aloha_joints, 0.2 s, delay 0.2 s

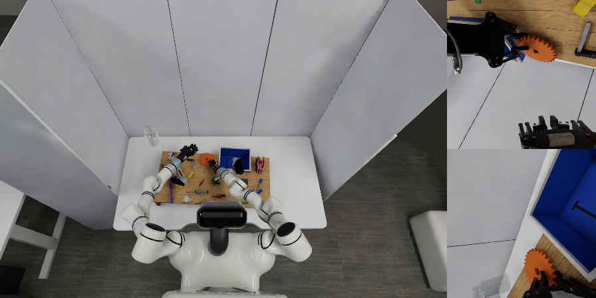R joints 48 129 -113 -34 -170 -10 290, 516 57 113, 67 45 -59, -48 -33 -81, 20. L joints -30 -103 112 42 15 30 -259, 564 152 229, 81 -53 -24, 38 80 -47, 15. Camera -162 13 1510, 48 -2 -87, -1 -100 2
[-0.529, -1.796, 1.951, 0.734, 0.265, 0.516, -4.525, 0.24, 0.842, 2.257, -1.968, -0.597, -2.962, -0.177, 5.069, 0.32]

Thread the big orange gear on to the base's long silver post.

[-0.529, -1.796, 1.951, 0.734, 0.265, 0.516, -4.525, 0.24, 0.842, 2.247, -1.971, -0.641, -2.954, -0.217, 5.071, 0.32]
